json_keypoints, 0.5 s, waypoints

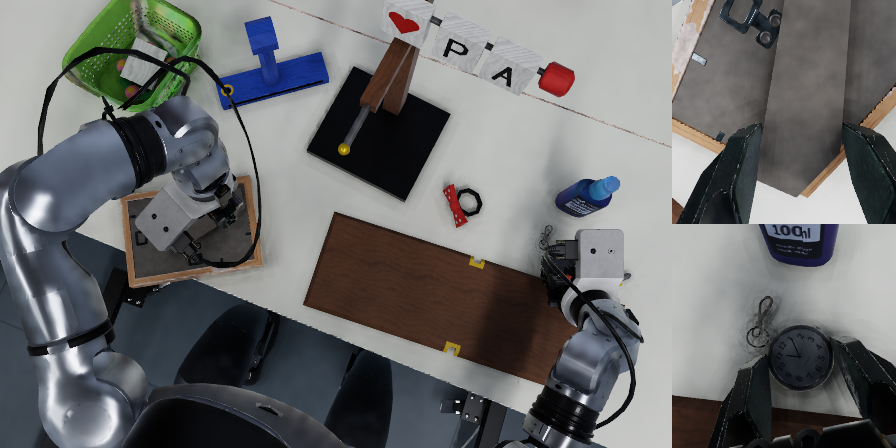R 348 -270 12, 60 24 -77, 37 -93 0, 40. L 237 173 44, -11 6 -99, 42 91 1, 44. Camera 133 -37 833, 18 7 -98, 37 -93 0
{"right": {"points": [276.9, -299.0, 103.8, 337.2, -242.2, 11.9, 359.5, -297.9, 11.7]}, "left": {"points": [249.5, 165.8, 163.6, 250.0, 201.7, 44.7, 223.4, 143.6, 44.2]}}

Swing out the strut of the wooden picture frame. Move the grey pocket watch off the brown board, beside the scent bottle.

{"right": {"points": [276.6, -299.0, 103.6, 339.1, -247.4, 11.8, 357.5, -292.6, 11.9]}, "left": {"points": [249.1, 192.7, 166.1, 234.9, 219.8, 46.9, 234.6, 165.4, 47.0]}}
